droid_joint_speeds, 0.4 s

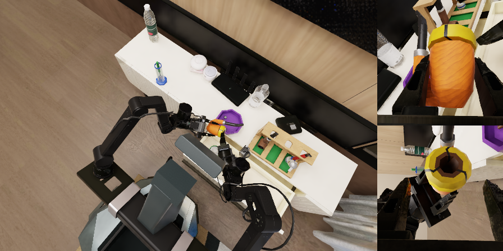R joints 40 109 -39 -75 6 60, 392 -23 309, 69 68 -23, -1 -30 -95, 75. L joints -28 113 -46 -73 -32 45, 412 30 292, 48 -86 -17, -84 -39 -38, 50. Camera 120 -45 1140, 25 21 -94, 64 -77 0

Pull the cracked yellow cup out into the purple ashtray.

[0.06, 0.10, -0.43, 0.46, -0.14, 0.17, 0.23, 0.00, 0.00, 0.00, 0.00, 0.00, 0.01, 0.92]
